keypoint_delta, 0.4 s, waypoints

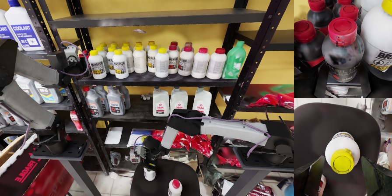R -25 868 446, -55 84 3, 5 0 100, 69. L -370 314 717, 6 10 99, 100 0 -6, 52. Camera 375, -2 59 80, 100 4 0

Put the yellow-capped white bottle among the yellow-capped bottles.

R501501499501500496502500505 L500500500461500503542500498
